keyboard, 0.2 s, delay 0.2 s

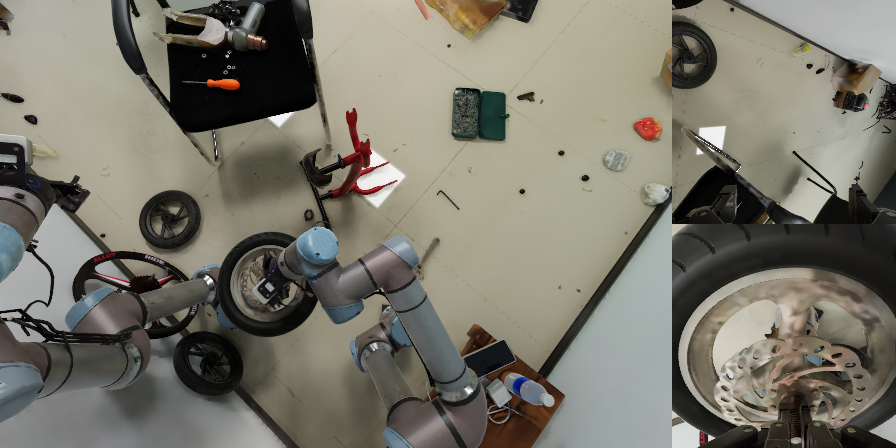R -225 846 26, -56 80 -21, 33 -1 -94, 10. L -579 531 233, -45 62 65, -61 -74 28, 88. Camera 1334, -4 98 21, 100 4 0

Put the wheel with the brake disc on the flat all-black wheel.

R> a42 f3 w49 i3 e1 l1 x10
